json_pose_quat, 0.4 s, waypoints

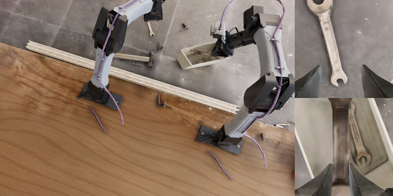R 341 -126 154, -18 67 -72, 98 19 -7, 17. L 475 209 53, 45 19 -87, 42 -91 2, 42. Camera -110 22 920, 20 7 -98, 34 -94 0
{"right": {"position": [0.341, -0.126, 0.154], "rotation": [0.309, -0.599, -0.707, -0.213], "gripper": 0.017}, "left": {"position": [0.475, 0.209, 0.053], "rotation": [0.047, -0.944, -0.210, -0.251], "gripper": 0.042}}

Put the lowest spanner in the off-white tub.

{"right": {"position": [0.346, -0.120, 0.159], "rotation": [0.300, -0.583, -0.720, -0.227], "gripper": 0.000}, "left": {"position": [0.474, 0.217, 0.044], "rotation": [0.063, -0.942, -0.221, -0.245]}}
